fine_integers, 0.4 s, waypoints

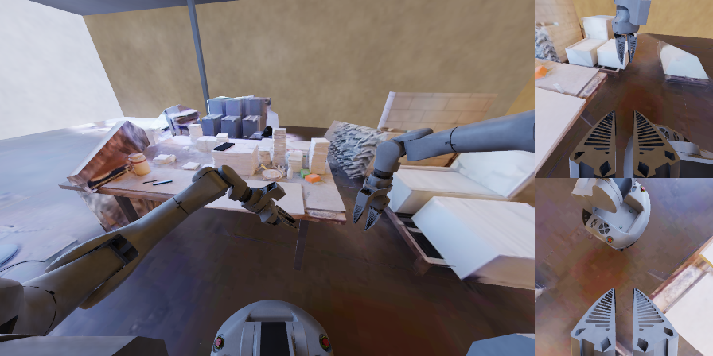R 388 -380 87, 0 0 -100, 82 57 0, 40. L 354 -82 116, 10 -72 -68, -99 -14 0, 38. Base. Camera -117 25 610, 86 0 -51, 0 -100 0
38768,-37991,8688,14613,27791,67,3952,35394,-8203,11624,18758,-16302,8127,3829,0,0,0

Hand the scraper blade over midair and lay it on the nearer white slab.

38785,-37966,8702,14610,27792,67,3961,35378,-8200,11638,18766,-16280,8128,3936,1924,-800,333
